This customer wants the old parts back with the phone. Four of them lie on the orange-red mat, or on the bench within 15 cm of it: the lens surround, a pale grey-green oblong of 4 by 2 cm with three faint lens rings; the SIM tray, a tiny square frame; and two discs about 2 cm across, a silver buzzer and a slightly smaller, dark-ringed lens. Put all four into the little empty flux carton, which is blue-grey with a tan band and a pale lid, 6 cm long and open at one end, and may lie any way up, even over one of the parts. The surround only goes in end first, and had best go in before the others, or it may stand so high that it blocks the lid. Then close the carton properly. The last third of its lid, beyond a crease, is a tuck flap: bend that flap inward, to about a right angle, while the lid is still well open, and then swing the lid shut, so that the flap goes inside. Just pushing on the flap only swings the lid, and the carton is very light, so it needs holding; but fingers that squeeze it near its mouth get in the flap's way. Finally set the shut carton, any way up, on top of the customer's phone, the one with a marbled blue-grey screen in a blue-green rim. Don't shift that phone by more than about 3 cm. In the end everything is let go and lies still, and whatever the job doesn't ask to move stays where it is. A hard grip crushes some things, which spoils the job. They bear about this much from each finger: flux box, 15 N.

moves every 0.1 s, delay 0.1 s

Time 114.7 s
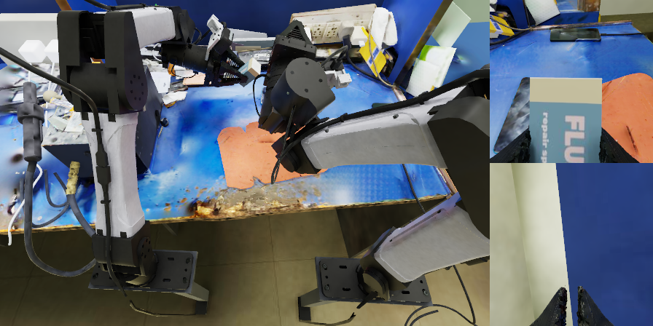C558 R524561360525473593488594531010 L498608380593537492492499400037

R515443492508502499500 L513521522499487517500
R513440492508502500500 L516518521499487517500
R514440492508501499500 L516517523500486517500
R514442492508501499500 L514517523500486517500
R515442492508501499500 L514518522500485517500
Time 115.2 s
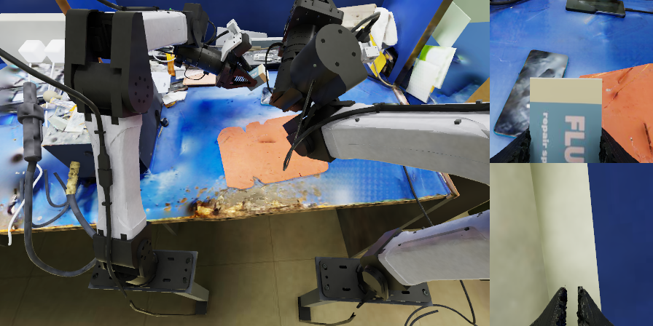C558 R530544358528465589486590540010 L505614383585553499504492400037

R514442492508501499500 L514517522500485516500
R514442492507501499500 L514516522501485516500
R510456492505500498500 L517517524501483518500
R505470493503500497500 L521518526501482520500
R502482494501500497500 L524518528501480521500
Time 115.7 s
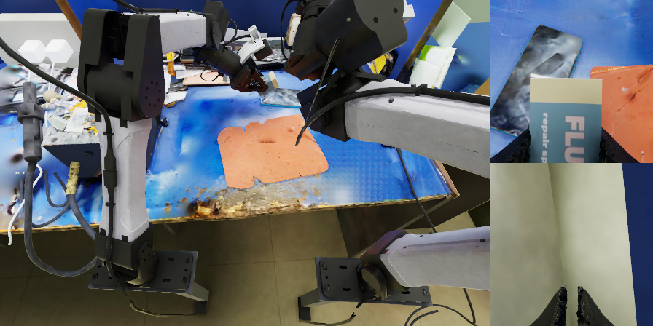C558 R534529357530458586484586548010 L512619384573568506518489402037

R501485495501500497500 L525523529501479522500
R502484495 L520535524497479522500
R502484494 L513543520494479522500
R503484494 L507542516494481520500
R503487494 L500533515496485516500
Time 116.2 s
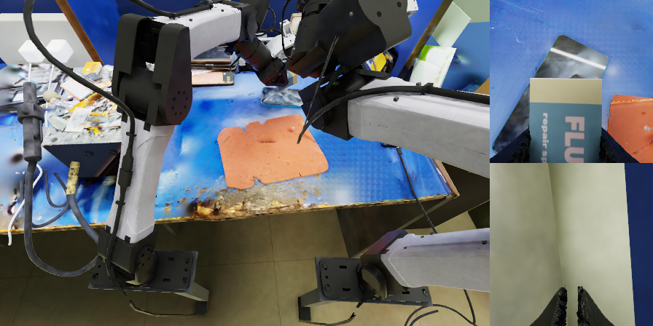C558 R534528357528458586486587547010 L524622389556581516535494407037

R502493497 L498528513498487514500
L499526513499488512500
R499502502 L502526512499489512500
R499502501 L504527510499490511500
L504527509499491511500
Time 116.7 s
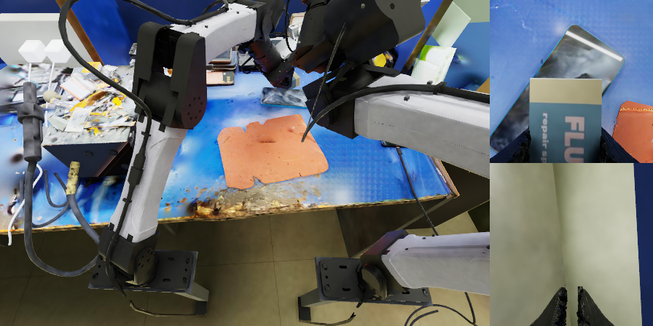C558 R535525356528457585487586548010 L526623390547586519544495411037

L502527509499491511500
L501526510499491511500
L499525509500493509500
L497524508500494508500
L495523508500495507500
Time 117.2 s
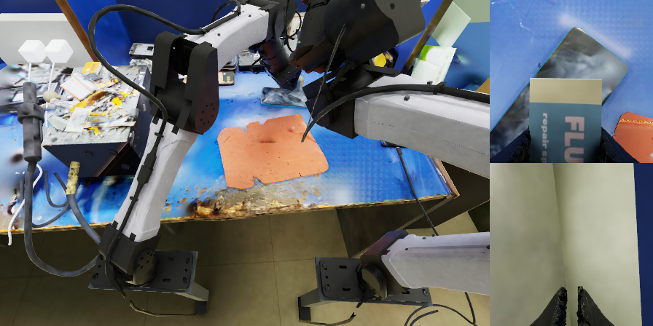C558 R535525356528457585487586548010 L528625390541589519549496413037

L496522509501495506500
L497521510502496506500
L497521510502496505500
L499519509502497504500
L500511508502498503500
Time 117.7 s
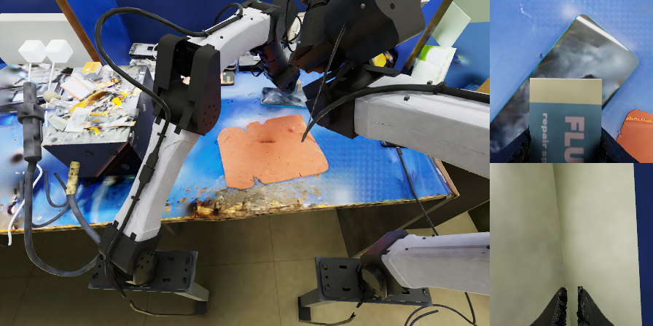C558 R535525356528457585487586548010 L527630390536592518551497414037

L502502507503499500500
L503495506503500499500
L502494504
L502495502
L501496502
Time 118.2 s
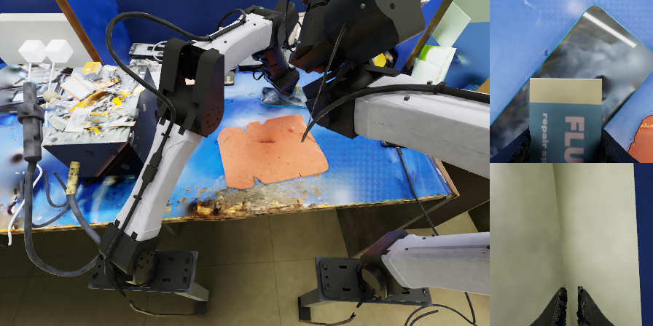C558 R535525356528457585487586548010 L527631392535592521552499415037

L501498500
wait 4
L501504501
L502507502
L502510502
L501511501
L501514501
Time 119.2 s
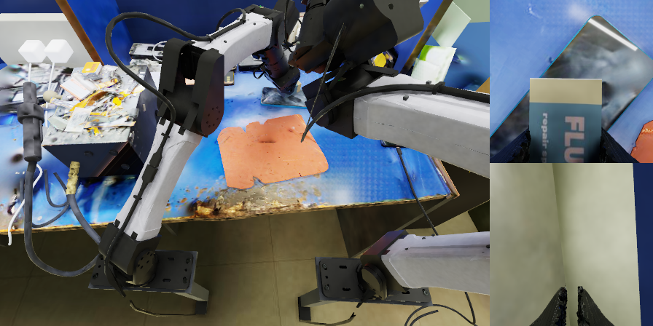C558 R534526356528457586487587548010 L528630393536591522552500415037

L500518500
L500521499
L500523499
L499522498
L498521497
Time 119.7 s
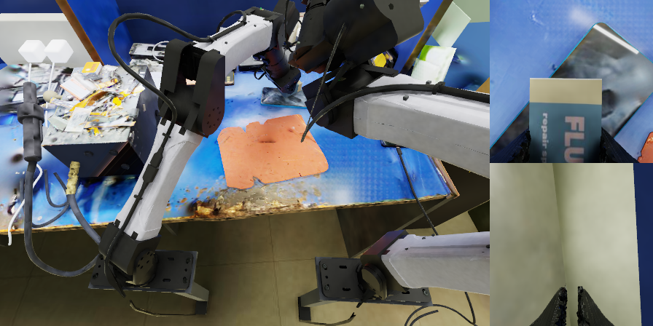C558 R535525356528457585487586548010 L529632394537590524552501415037

L497520495497501501500
L497519495497501501500
L497518494496500501500
L498511496
L498509497
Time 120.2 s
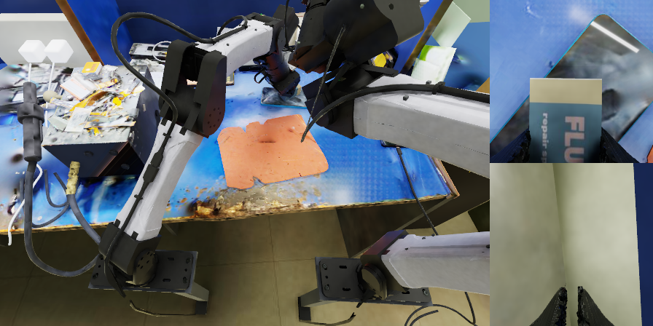C558 R535525356528456585487586549010 L528634394536590523552501415037

L498509497
L498507497
L500504498
L500504498
L500504498
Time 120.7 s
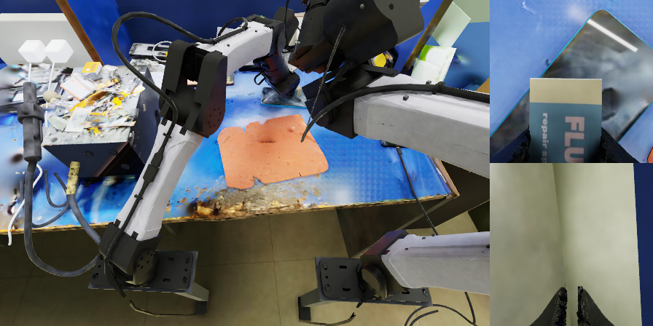C558 R535525356528456585487586549010 L528636393536591522552500415037

L499502498
hold
L499500499500500500522
L499500499500500501522
L500499500500500500512
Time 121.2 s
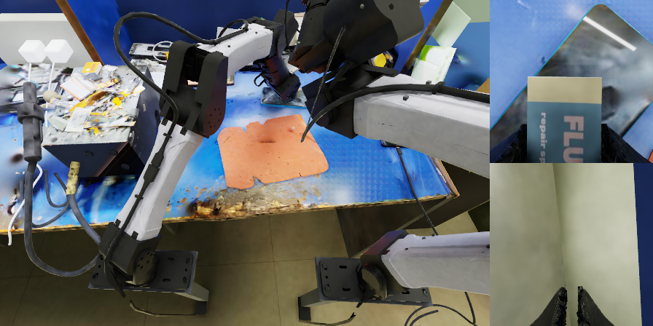C558 R535525356528456585487586549010 L528638392536591520552499415058

L501495502
L500495502
L501495502
L499483500
L496471498
L494460497
L493450495
L491441495
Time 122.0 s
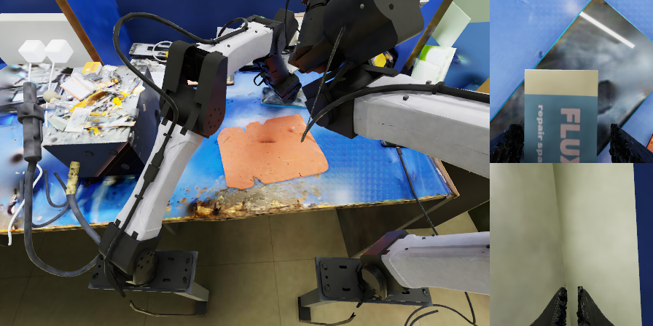C558 R535525356529457585486586549010 L528635392535592519552498415058

L489436494
L490445495
L491456495
L492468495
L493474495
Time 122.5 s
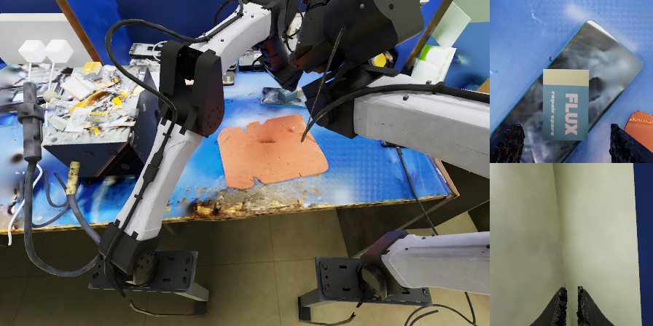C558 R535525356529457585486586548010 L527625391535592519552498415058

L494473497
L495473498
L496474499503501499500
L497479501503501499500
L499489501
